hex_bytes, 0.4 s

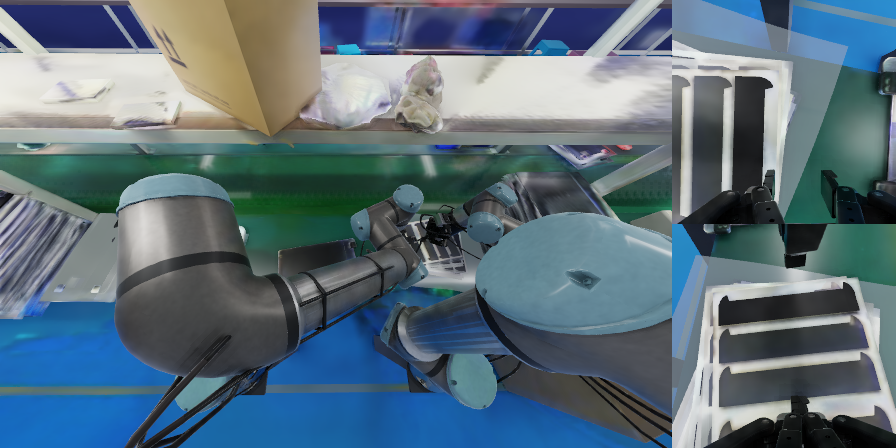R 372 718 314, -34 94 -4, -10 1 100, 0. L 192 705 298, 0 100 2, -98 0 -22, 45. Camera 767, 0 88 47, 100 -1 0

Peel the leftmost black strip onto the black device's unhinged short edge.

7FA805801800800800FFE83176D80F7F980D8217AF
